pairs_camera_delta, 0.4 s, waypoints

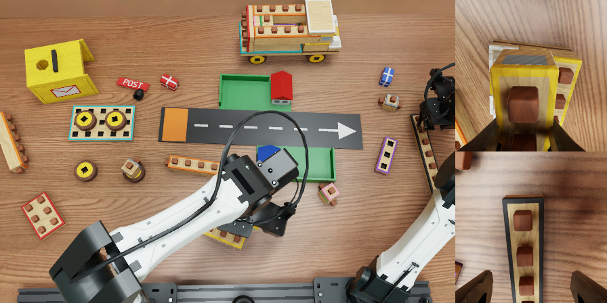R 499 -64 934, -1 32 95, 100 -5 3, 58. L 20 134 797, -3 36 93, -27 90 -35, 31. Camera 908, 1 -34 -94

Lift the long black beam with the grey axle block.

R: position x=-5 y=-2 z=+3 rotation rx=-0.5 ry=-0.7 rz=-1.9 grip=-1 | L: position x=-11 y=+6 z=+9 rotation rx=+0.7 ry=+2.7 rz=+3.7 grip=-14
